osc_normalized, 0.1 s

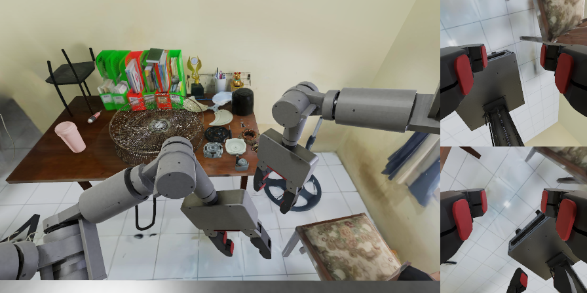R 581 -198 95, 2 0 -100, -75 -66 -1, 106. L 386 -87 89, -9 -39 -92, -23 -89 40, 106. Base. Camera 133 -3 799, 72 1 -70, 0 -100 0

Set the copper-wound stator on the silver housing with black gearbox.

[0.000, 0.000, 0.000, 0.000, 0.000, 0.000, -1.00, 0.000, 0.000, 0.000, 0.000, 0.000, 0.000, -1.00, 0.029, -0.012, 0.004]
